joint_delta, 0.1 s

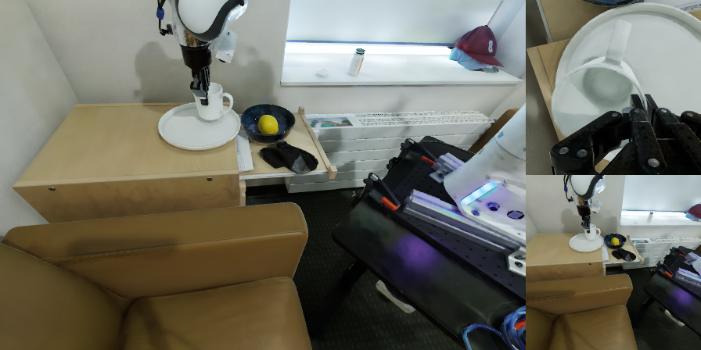R joints 22 54 2 -72 -8 126 -16, 695 287 136, 3 -7 -100, -67 73 -7, 6. Camera 109 626 509, 47 -50 -73, -68 -73 6

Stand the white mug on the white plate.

R497518503517502509488528
